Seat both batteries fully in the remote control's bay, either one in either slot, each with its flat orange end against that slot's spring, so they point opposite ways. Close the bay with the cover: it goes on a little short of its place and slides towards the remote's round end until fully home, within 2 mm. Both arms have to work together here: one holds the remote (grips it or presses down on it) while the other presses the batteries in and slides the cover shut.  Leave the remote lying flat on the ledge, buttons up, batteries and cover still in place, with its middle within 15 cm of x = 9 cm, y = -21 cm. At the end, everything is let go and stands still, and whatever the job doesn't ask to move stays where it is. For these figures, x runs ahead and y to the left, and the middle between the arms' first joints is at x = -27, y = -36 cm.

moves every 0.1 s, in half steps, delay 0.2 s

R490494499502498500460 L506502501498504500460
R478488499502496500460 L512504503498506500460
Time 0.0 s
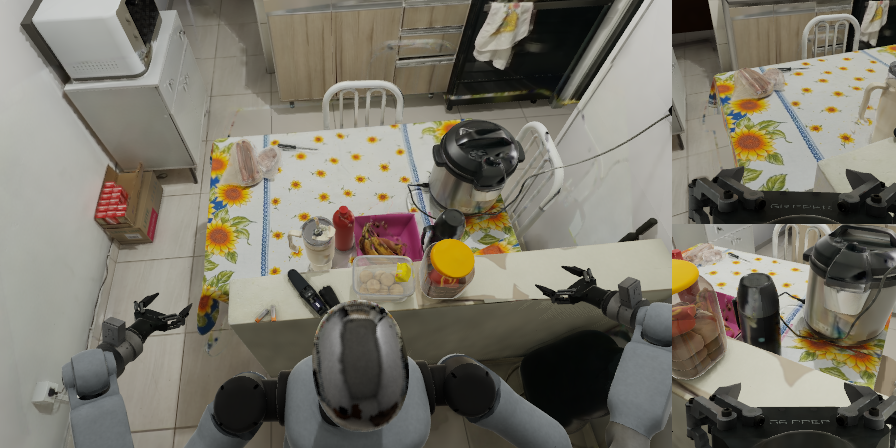C559 R646771369456559568584501554103e634741243 L387766353524556579595501470102e401737211

R471484497504496500460e496478484 L512506503498508500460e484450500
R471484497504496500462e496470480 L514508502496508500462e482436500
R475490493502496498474 L510510501494508501474
R473488497504496500486 L512506503498508500486
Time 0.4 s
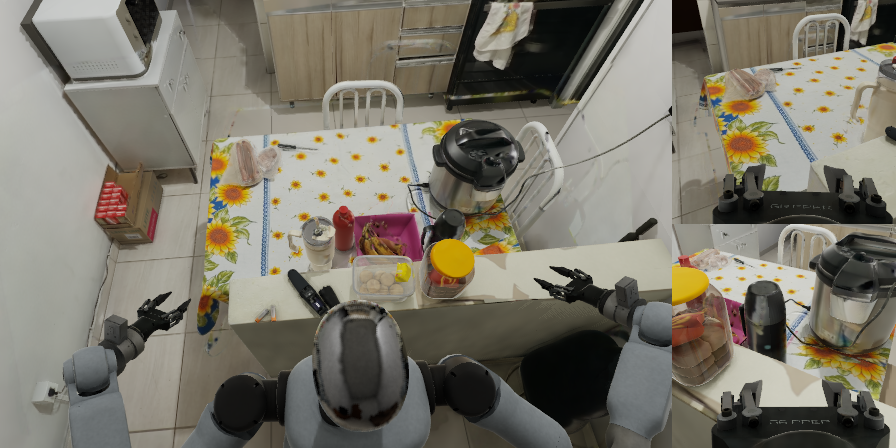C559 R641768369455558568583499556049e633739241 L389767354528557577594500465048e399732211

R473486497 L510504503498508500500e485466508
R473484497504496500500e496478484 L514506502496508500500e483460508
R474482499504496500500e498472486 L510508503496508500500
R475490495502496498500 L513506505498508500500
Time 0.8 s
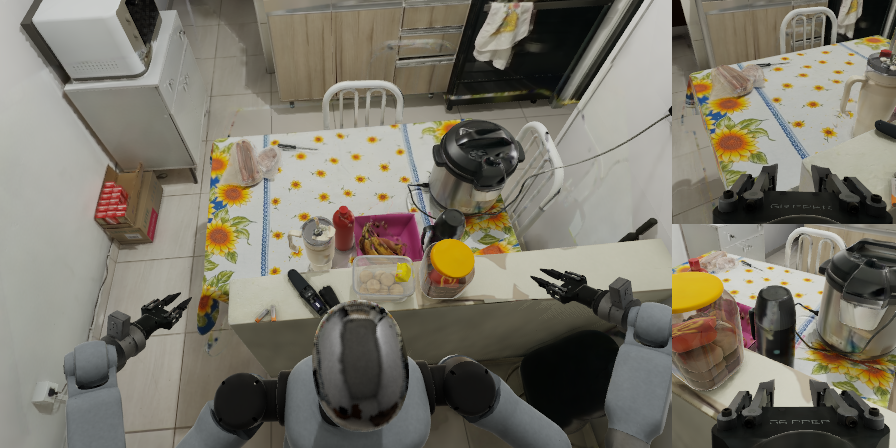C559 R636765369453556568581498558035e632738238 L392768354533559574592500460035e396726213

R473488497504496500500 L512506503496508500500
R473484497 L514508502496508500500
R473484497504496500500e495484489 L512506503496508500500
R472482499504494500500e497480488 L512506503496510500500
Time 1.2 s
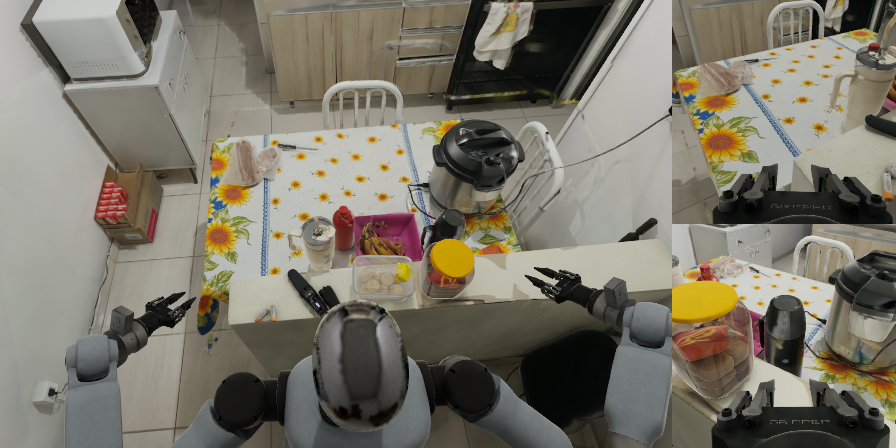C559 R632763368451555568580497560035e632735237 L395769355536560571589499455035e393723215

R473488497502496498500 L512506503498510500500
R473486497504496498500 L512506503498508500500
R473486497504496500500 L512508503496508500500
R473484497504496500500 L514506502496508500500
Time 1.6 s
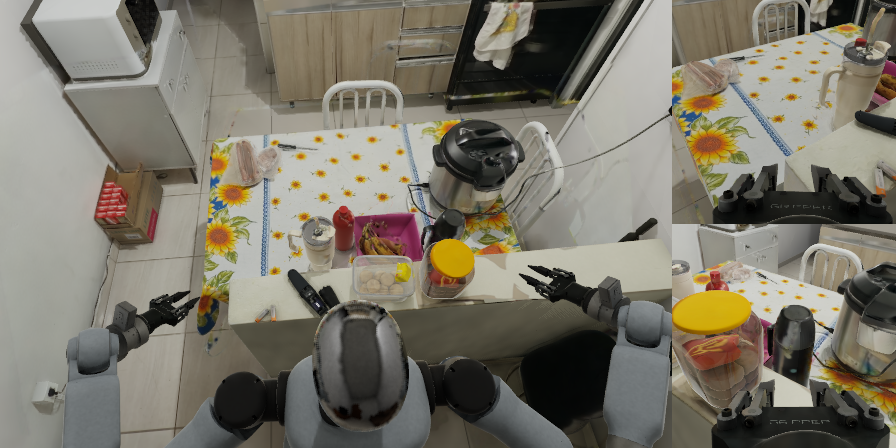C559 R625760368449554568578495562035e631733235 L398770356541561567586499449035e390722218

R473484497504496500500e495490489 L512506503496508500500
R474484499504496500500e495486489 L512506503496508500500
R473486497504496500500 L512506503498508500500
R473486497 L512506503498508500500e488510516
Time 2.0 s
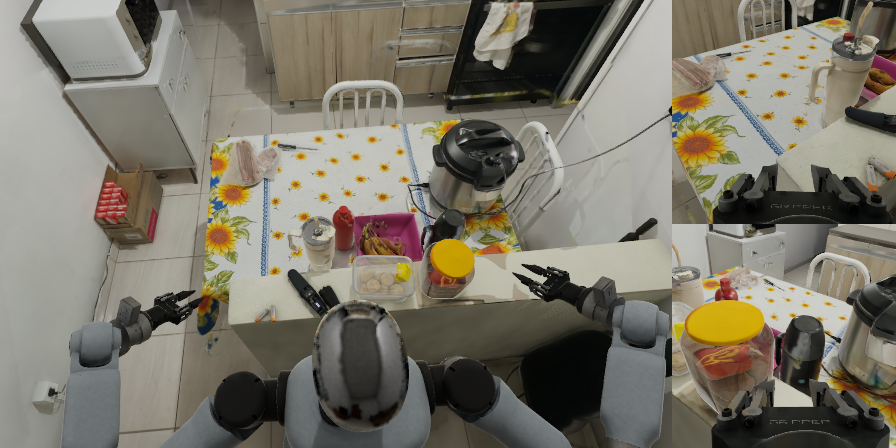C559 R621757368448552568576494564035e630733234 L400771356544563564583497445035e387721221

R473486497504498500500 L512508503496508500500e486510518
R473484497506496499500 L513504505498508498500
R473482497506496499500 L512504503498510498500
R474482499504496500500e497492494 L512506503496510500500
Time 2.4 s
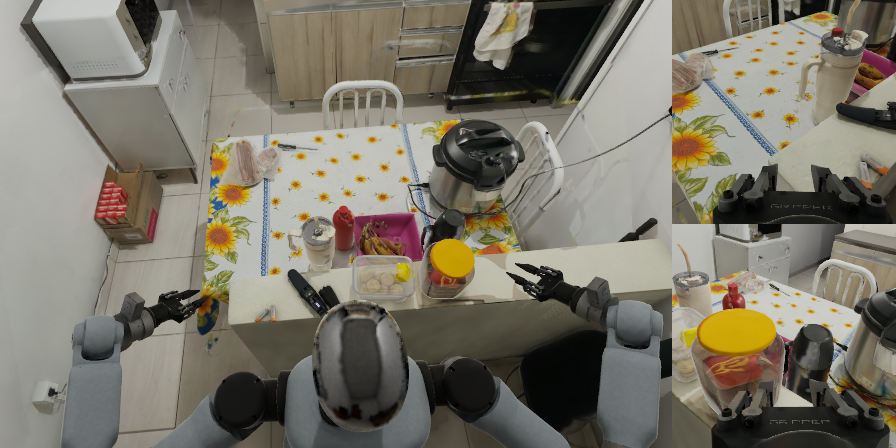C559 R615755367446551567575492566035e629732232 L403772357548564560580497440035e385722224

R472484499504496500500e497490494 L513506505496508500500
R473488497504496500500 L513506505496508500500
R473486495504496500500 L512506503496508500500
R473484497504496500500 L512506503498508500500e490508515
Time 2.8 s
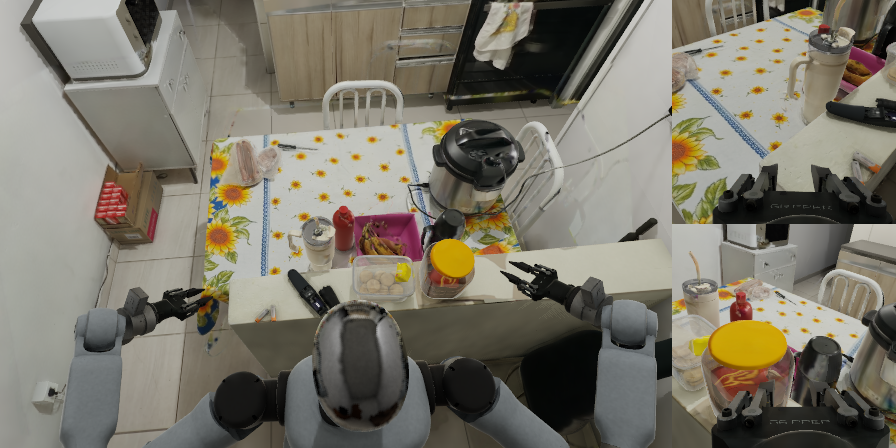C559 R609752367444548567573490568035e628732231 L406773358552566555575495434035e381722228

R472482499504496500500 L512506503498508500500e490510515
R474484499504496500500 L514504502496508500500
R473486497504496500500 L514504502496508500500
R473486497504496500500 L512506503498508500500
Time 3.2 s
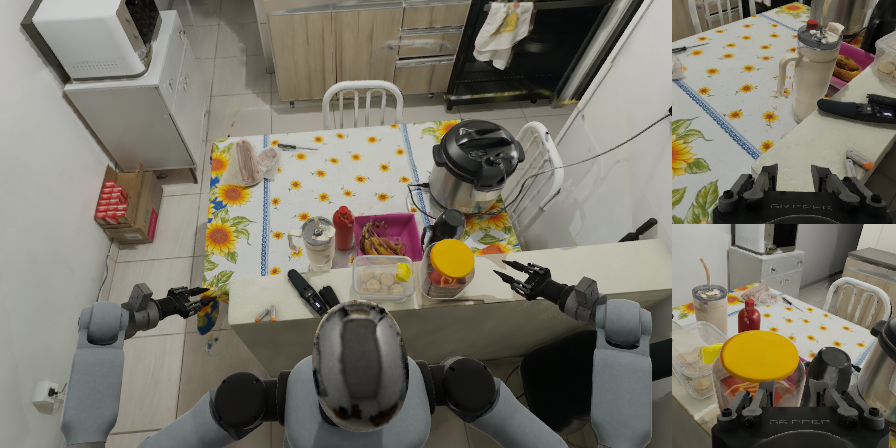C559 R604749366442547567571488570035e628732231 L409774358555567550571494430035e379722231

R472486499504496500500 L512508503498508500500
R472486499504496500500 L512508503496510500500
R471488497504496500500 L512506503496510500500
R472488499504498500500e495494495 L512506503496508500500
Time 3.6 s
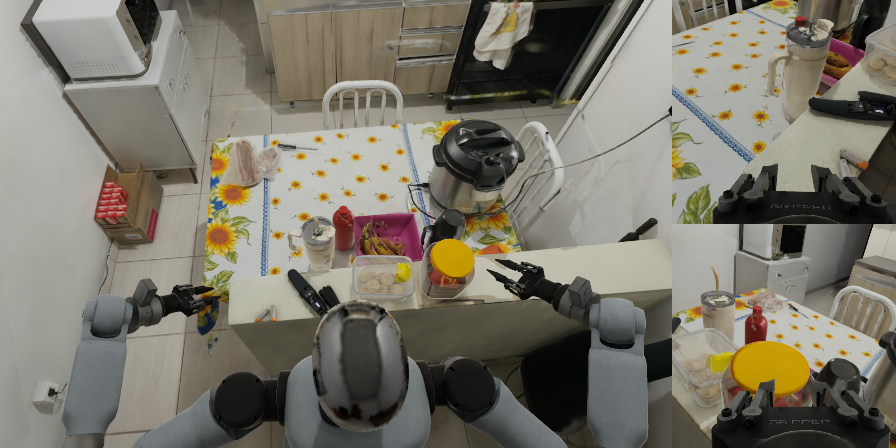C559 R599747366440546566569487571035e628733231 L412775359557568546568493427035e377721235

R472488499504498500500e497492494 L512506503496508500500
R471490495504496498500 L512506503498508500500
R471490497504496500500 L512506503498508500500e490508519
R470492500504496500500 L514508500496508500500e489508524
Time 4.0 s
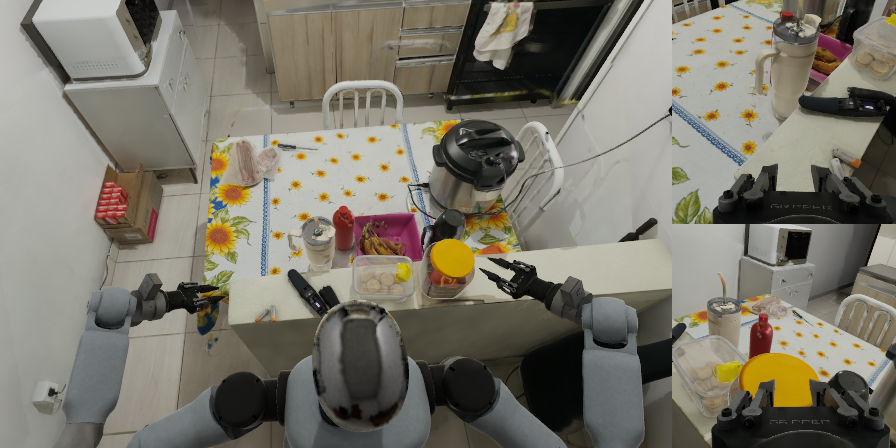C559 R594745366439544566567485572035e627733230 L414776360560569541563491423035e374721239

R470494500504496500500 L515504504496510500500
R468496500504494500500 L513504505496510500500
R468496500504494500500 L511506505498508500500
R468496500504496500500 L512508503498508500500
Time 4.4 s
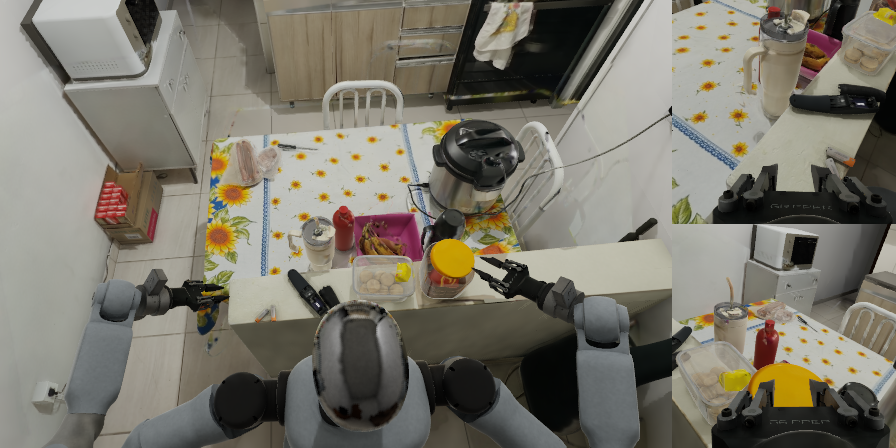C559 R588743366438543565565482574035e627733230 L417777360562570535558490419035e372721244

R466496500504496500500 L514508500496508498500
R470496500504496500500 L512506501496508498500
R470498500504494502500 L512506503496508500500
R468500500504494502500 L514508502496510500500
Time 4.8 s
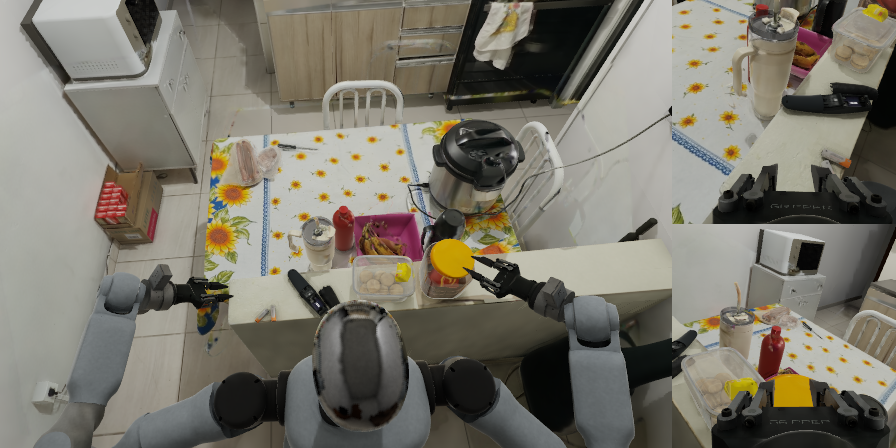C559 R582742366436541565563480575035e627734231 L420778361565570530552488416035e370721249

R466502500504494500500 L516508502496512500500
R466502500504494500500 L514508502496510500500
R468504502504494500500 L516508502496510500500
R468504502504494500500 L516510502496510500500
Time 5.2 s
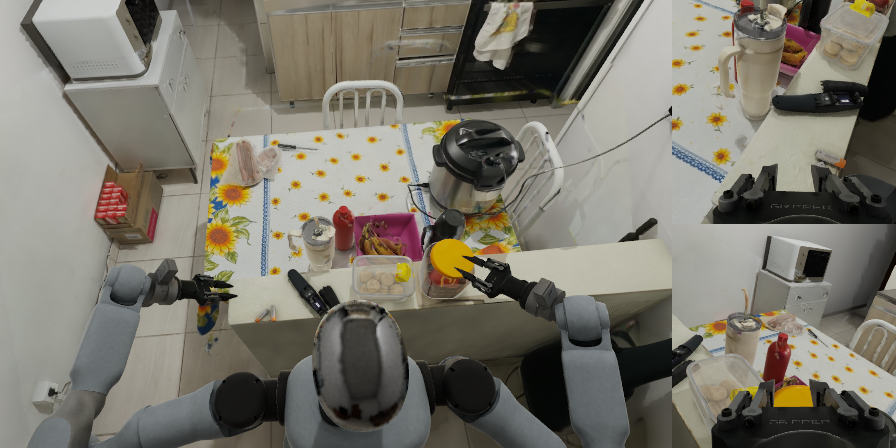C559 R576743366433539564560478577035e628735231 L424779362566571524546486412035e368720255

R474502499504496500500 L512508503496508500500
R474504499504494500500 L512508503496510500500
R472506501506494499500 L516508502496512500500
R468508504506494499500 L519510504494512501500
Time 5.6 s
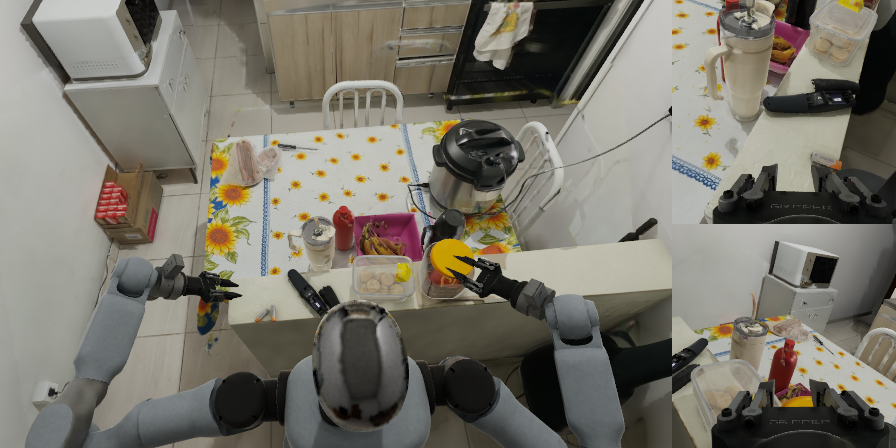C559 R571743366431537562558476578035e629735233 L427781363567572517540484410035e367719261

R466508502504492500500 L519510504494512501500
R468508500504492500500 L519510504496512500500
R478506501 L512508501496508500500
R476508501504494500500 L514508500496510500500
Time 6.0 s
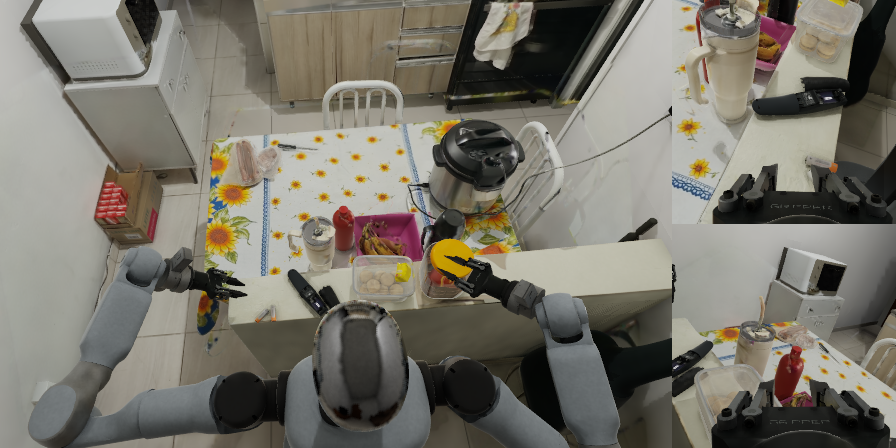C559 R565745367429536561555473579035e630735234 L431782363568572510533482407035e366719268

R472508501506492499500 L519510504494514501500
R468510502504492500500 L523512503494516501500
R470510502504492498500 L523512503494514501500
R476508501504492498500 L516508502496510500500
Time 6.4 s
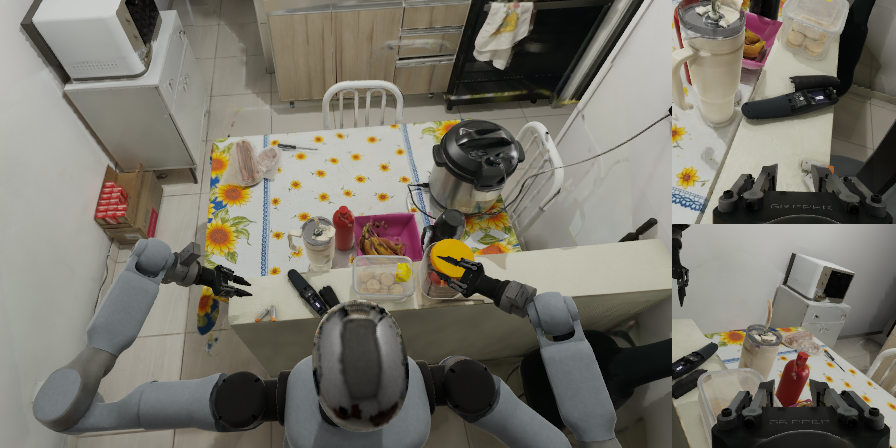C559 R560747368427534559551470581035e632735236 L435784364569573500523479405035e365718277

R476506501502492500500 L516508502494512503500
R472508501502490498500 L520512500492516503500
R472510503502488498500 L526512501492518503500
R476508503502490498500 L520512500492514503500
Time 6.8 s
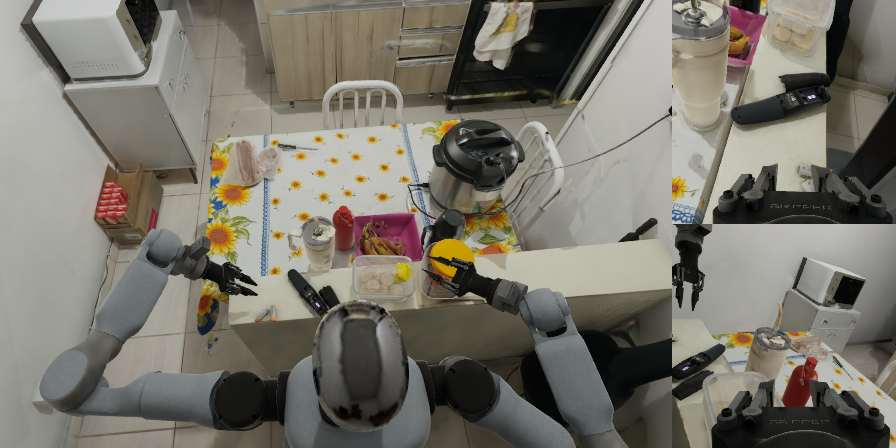C559 R555748368424534555545468583035e635734240 L440785365567574491514475404035e365717286

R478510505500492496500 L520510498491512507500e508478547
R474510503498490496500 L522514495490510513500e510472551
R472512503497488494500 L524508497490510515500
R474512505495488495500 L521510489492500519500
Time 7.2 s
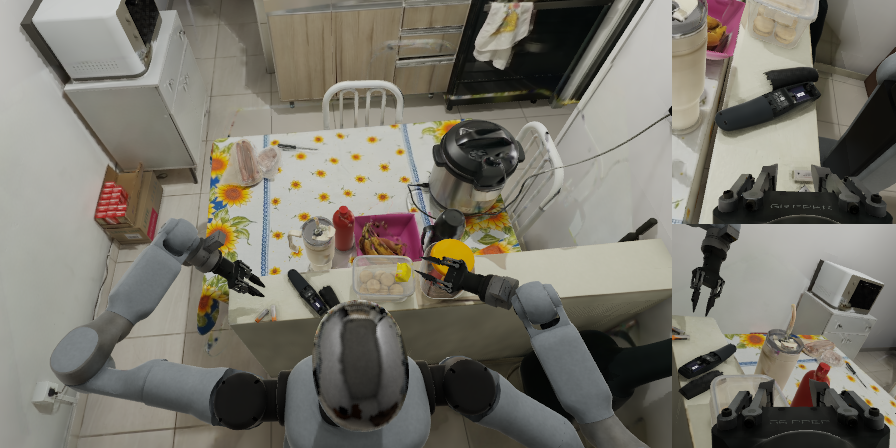C559 R550750368421536549538467586035e639732247 L444788364562576480507469405035e367715296

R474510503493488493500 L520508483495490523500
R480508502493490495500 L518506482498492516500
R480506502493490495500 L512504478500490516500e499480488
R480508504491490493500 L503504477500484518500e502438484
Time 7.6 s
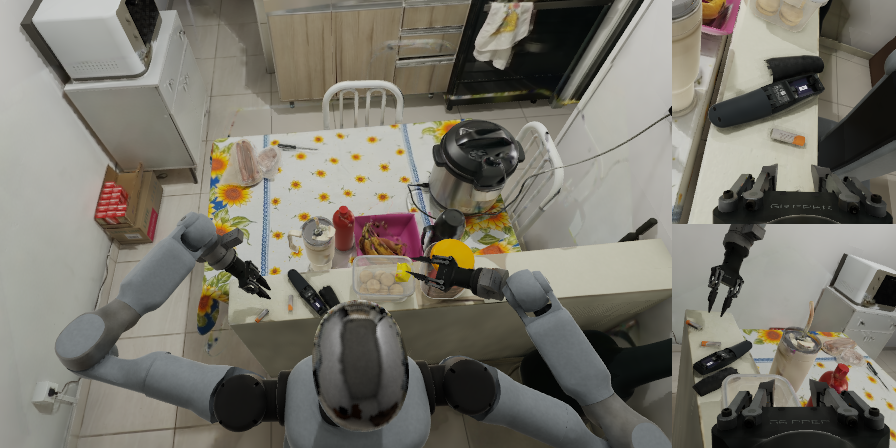C559 R545752369419541542531469590035e643729256 L447789362552582478514466407035e368711301

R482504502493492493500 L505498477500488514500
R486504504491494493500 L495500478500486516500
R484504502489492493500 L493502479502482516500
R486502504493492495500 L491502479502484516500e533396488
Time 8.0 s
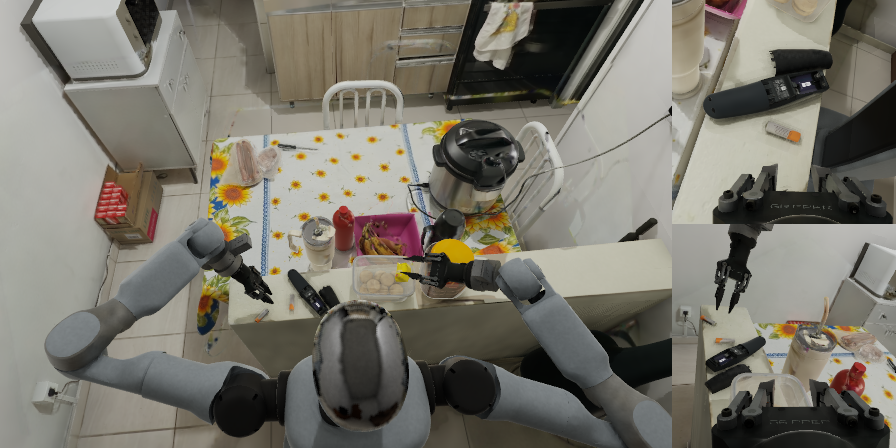C559 R541754369419547534524474593035e646726265 L449790359545588483527469409035e369700299

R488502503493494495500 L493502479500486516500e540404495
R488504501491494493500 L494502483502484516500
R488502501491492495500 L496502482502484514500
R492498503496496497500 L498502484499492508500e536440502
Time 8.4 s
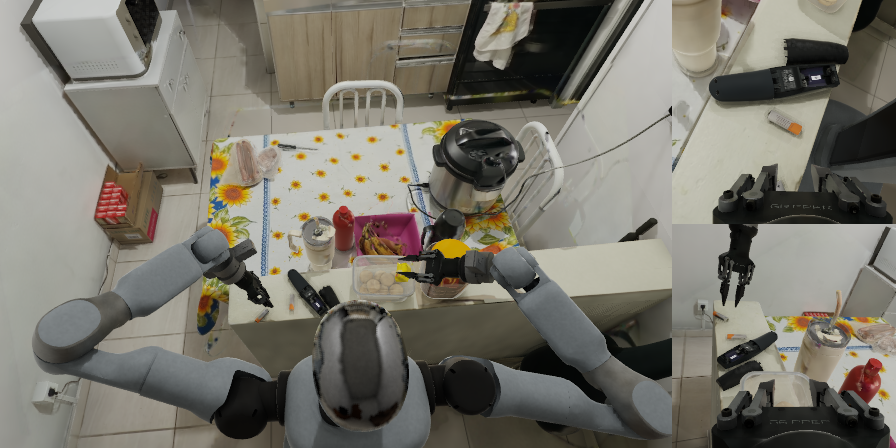C559 R538756369420554526518480596035e648723275 L448790356536593491544475414035e377677297

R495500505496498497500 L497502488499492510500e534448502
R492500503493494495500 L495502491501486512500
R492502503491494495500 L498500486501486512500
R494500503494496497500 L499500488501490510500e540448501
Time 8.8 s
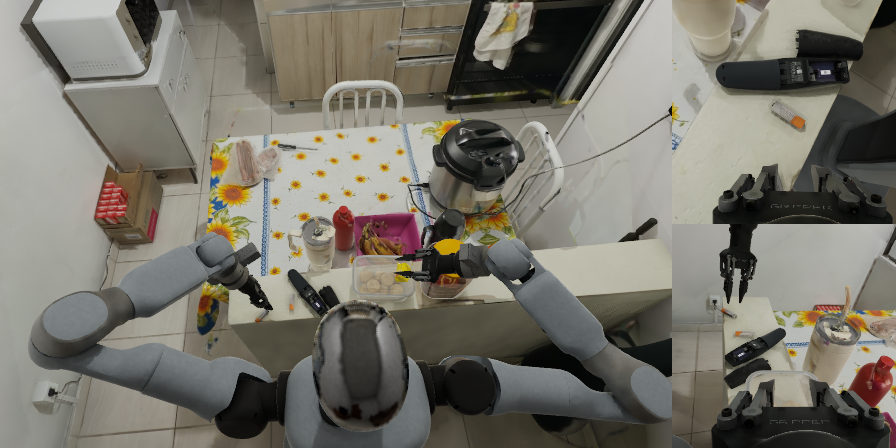C559 R537756369420556521514484598035e649722281 L447790354531595494552478418035e383667297

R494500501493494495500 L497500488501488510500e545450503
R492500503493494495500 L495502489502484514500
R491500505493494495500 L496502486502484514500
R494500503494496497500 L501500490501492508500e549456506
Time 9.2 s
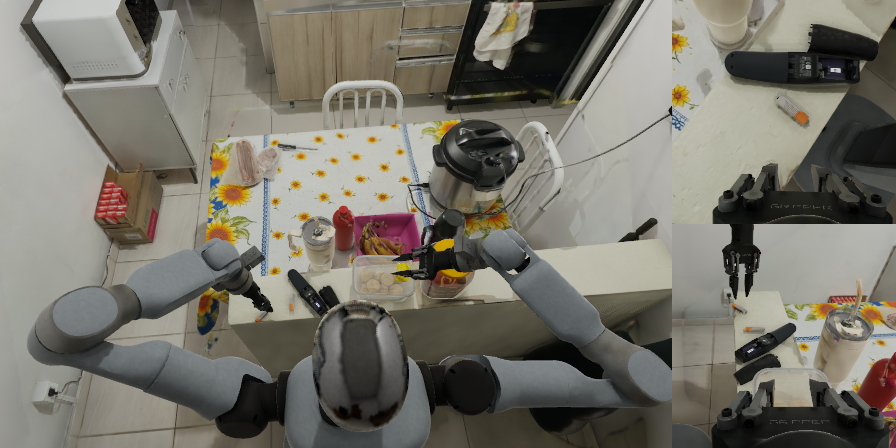C559 R535757369422560515510489599035e649719288 L447790353523597498563484424035e390658297

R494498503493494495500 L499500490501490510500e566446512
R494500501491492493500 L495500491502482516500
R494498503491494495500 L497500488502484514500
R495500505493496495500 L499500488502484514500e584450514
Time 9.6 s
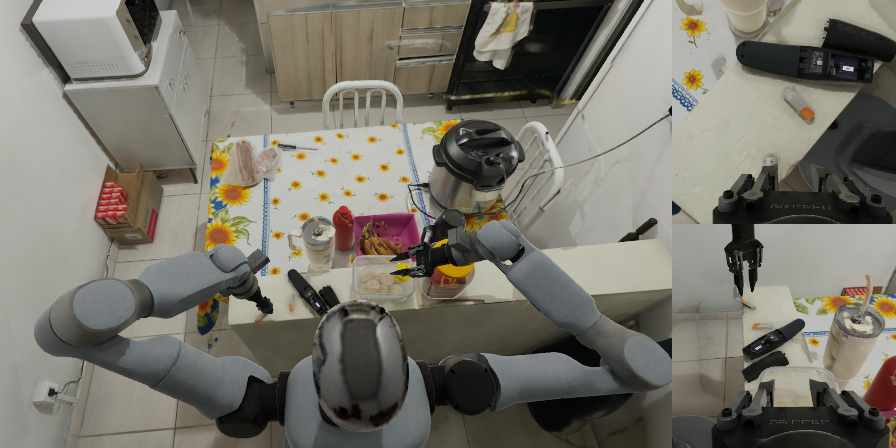C559 R534757369424564508505494600035e649717295 L446790351515599502571490431035e401650298

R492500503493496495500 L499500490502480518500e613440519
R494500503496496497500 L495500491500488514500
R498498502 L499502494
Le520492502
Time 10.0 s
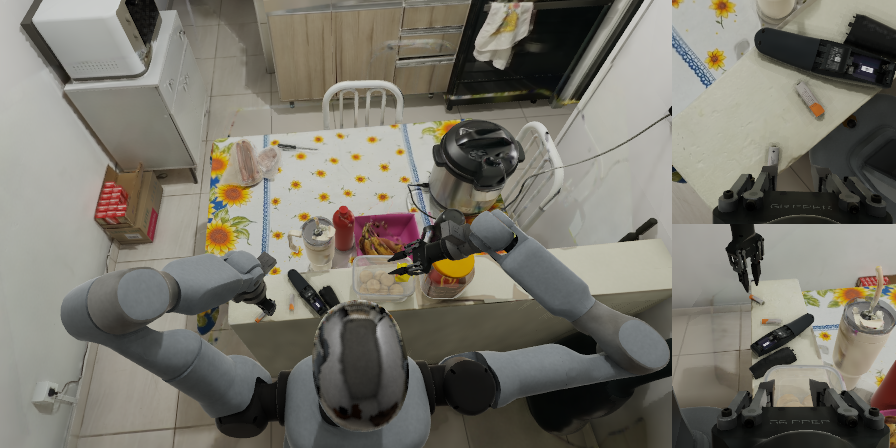C559 R532758369426567501502500600035e648715301 L446790349503600504581500441035e416641301

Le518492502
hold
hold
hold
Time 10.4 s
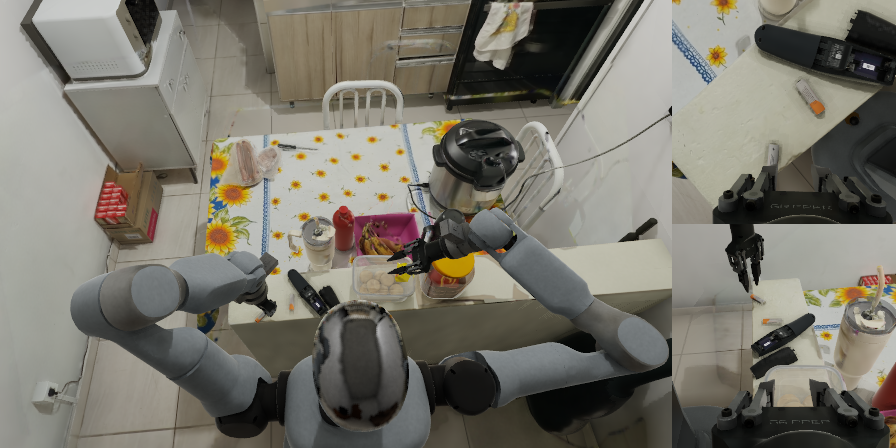C559 R533758369426567501501500600035e648714302 L446790349503600504581500441035e419639301

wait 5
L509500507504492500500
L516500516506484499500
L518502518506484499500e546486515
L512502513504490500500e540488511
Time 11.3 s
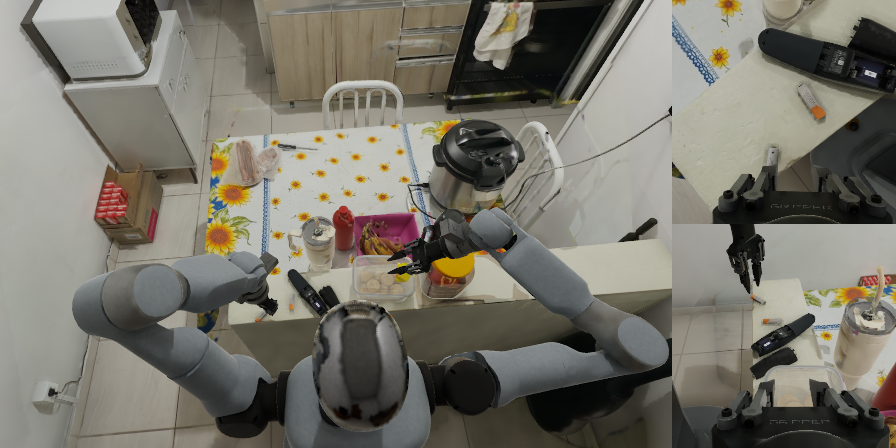C559 R533758369426567501501500600035e648714302 L448790351503600506585501447035e422639302

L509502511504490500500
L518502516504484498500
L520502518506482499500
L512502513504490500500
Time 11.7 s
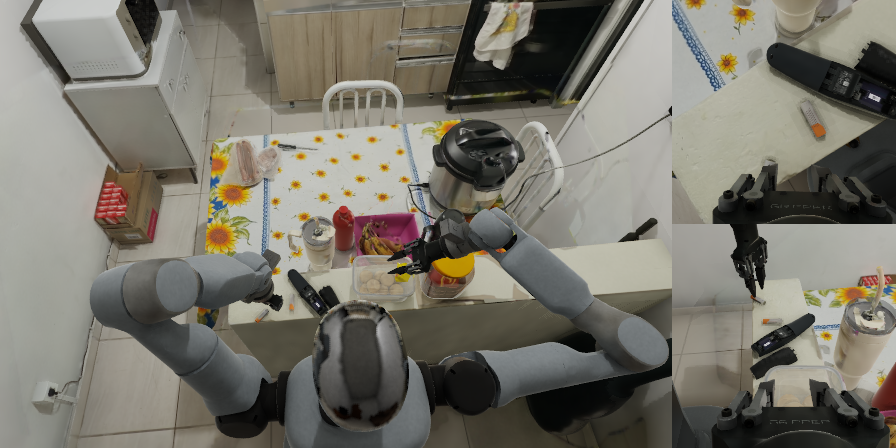C559 R533758369426567501501500600035e648714302 L451791354504599510590500456035e427637304

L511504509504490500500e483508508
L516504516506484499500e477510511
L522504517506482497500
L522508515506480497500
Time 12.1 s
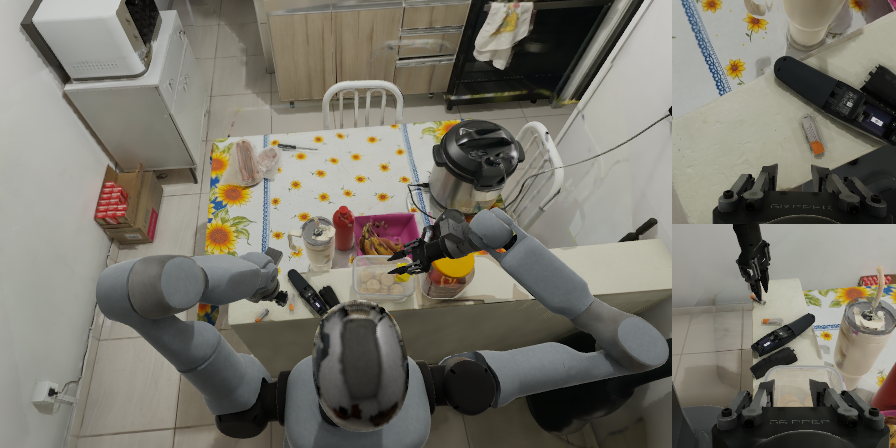C559 R533758369426567501501500600035e648714302 L454791357503599514594502465035e428638306

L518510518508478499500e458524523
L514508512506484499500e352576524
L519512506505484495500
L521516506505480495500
